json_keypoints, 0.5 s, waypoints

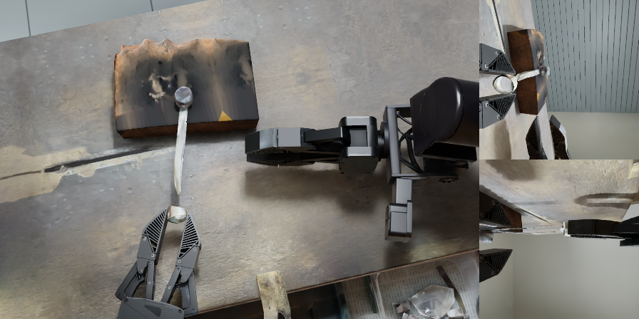R 413 -25 80, 8 99 -7, 4 7 100, 28. L 327 85 58, 96 -27 -8, -27 -96 0, 26. Camera 143 16 971, 28 -2 -96, -8 -100 0
{"right": {"points": [402.4, -144.5, 88.9, 411.5, -26.9, 56.3, 413.6, -23.6, 104.5]}, "left": {"points": [211.6, 118.1, 67.4, 320.3, 63.1, 58.3, 332.9, 107.5, 58.2]}}

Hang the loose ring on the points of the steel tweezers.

{"right": {"points": [402.6, -144.6, 88.2, 411.3, -26.9, 55.5, 413.3, -23.7, 104.6]}, "left": {"points": [228.9, 117.4, 66.3, 339.2, 67.7, 57.3, 348.9, 102.2, 57.2]}}
